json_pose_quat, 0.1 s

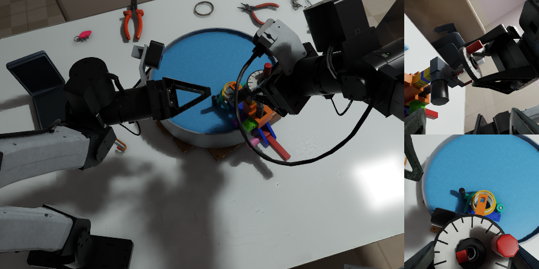R 295 -25 210, 35 61 -71, 87 -49 0, 57. L 266 86 208, 31 -95 -5, -49 -20 85, 66. Camera -88 -1 737, 46 12 -88, 13 -99 -7
{"right": {"position": [0.295, -0.025, 0.210], "rotation": [0.189, -0.799, -0.466, -0.328], "gripper": 0.057}, "left": {"position": [0.266, 0.086, 0.208], "rotation": [0.625, 0.718, -0.088, 0.294], "gripper": 0.066}}

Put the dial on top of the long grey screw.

{"right": {"position": [0.294, -0.025, 0.203], "rotation": [0.189, -0.801, -0.467, -0.322], "gripper": 0.045}, "left": {"gripper": 0.065}}
